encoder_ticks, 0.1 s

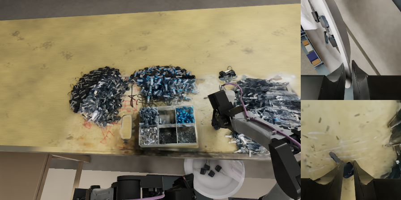R joints 25 104 59 -21 15 30, 345 -181 21, 46 -7 -88, -15 -99 1, 16. L joints -85 129 33 55 -18 75, 117 -62 -71, 36 -68 -63, -30 56 -77, 8. Camera 0 0 904, 45 13 -88, 6 -99 -12
2327,3228,2714,1807,2221,2388,16,1084,3517,2418,2673,1847,2903,8

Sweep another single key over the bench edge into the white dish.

2390,3149,2599,1811,2246,2466,15,1084,3517,2418,2673,1847,2903,0
